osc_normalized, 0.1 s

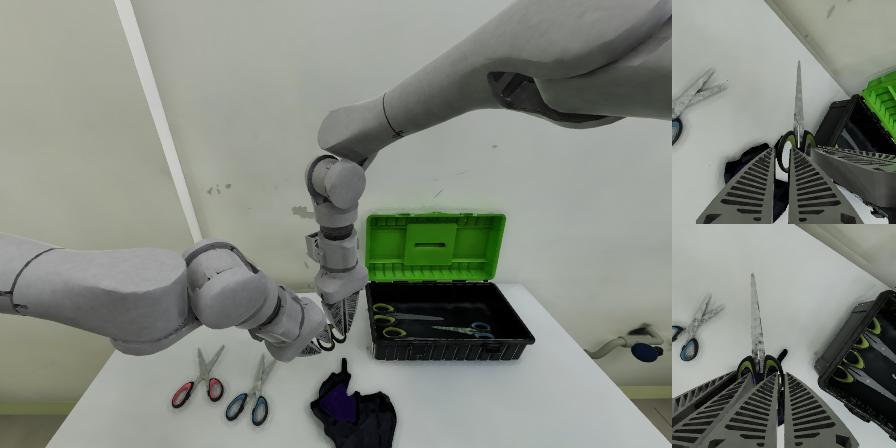R 439 12 137, -4 -5 -100, 56 -83 2, 5. L 406 59 131, 39 -29 -87, 53 -71 47, 17. Base. Camera 46 26 626, 86 0 -50, -1 -100 -1

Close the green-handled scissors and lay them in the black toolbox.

[0.000, 0.000, 0.000, 0.000, 0.000, 0.000, 1.00, -0.006, 0.004, 0.015, 0.000, 0.000, 0.000, 0.68, 0.000, 0.000, 0.000]
